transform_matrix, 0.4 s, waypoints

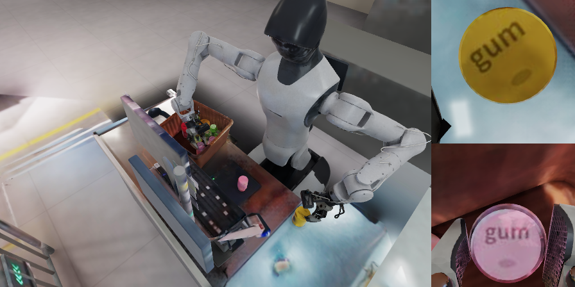R 344 -247 107, 14 70 -70, 98 -20 0, 46. L 255 336 109, 36 -36 -86, -70 -71 0, 80. Camera 838 386 1092, -44 -46 -77, -72 69 -1
right matrix: 0.140 0.980 0.143 0.344 0.687 -0.200 0.699 -0.247 0.713 0.000 -0.701 0.107; gripper: 0.046
left matrix: 0.614 -0.703 0.360 0.255 -0.604 -0.712 -0.359 0.336 0.508 0.004 -0.861 0.109; gripper: 0.080

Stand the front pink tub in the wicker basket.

right matrix: 0.147 0.979 0.145 0.343 0.691 -0.206 0.693 -0.246 0.708 -0.002 -0.706 0.092; gripper: 0.000
left matrix: 0.614 -0.702 0.359 0.255 -0.604 -0.712 -0.359 0.336 0.508 0.004 -0.861 0.109
